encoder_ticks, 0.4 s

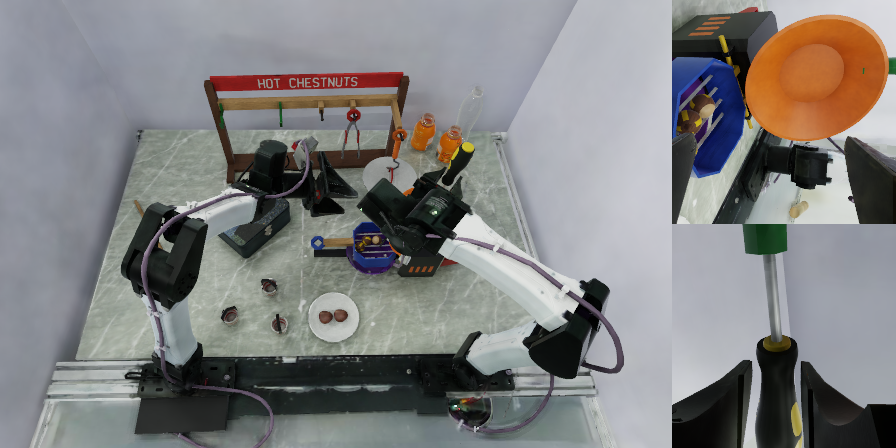R joints 49 79 80 -75 64 -103, 291 -224 348, 76 -51 -41, 58 81 9, 26. L joints -27 108 69 15 50 -59, 351 -37 193, 19 -95 -25, -16 -28 94, 88. Camera -175 17 953, 52 -4 -85, -2 -100 3
2604,2943,2961,1197,2781,873,26,1739,3274,2828,2213,2619,1381,88

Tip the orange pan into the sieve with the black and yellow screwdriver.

2605,2944,2966,1200,2808,869,0,1739,3274,2828,2213,2619,1381,88
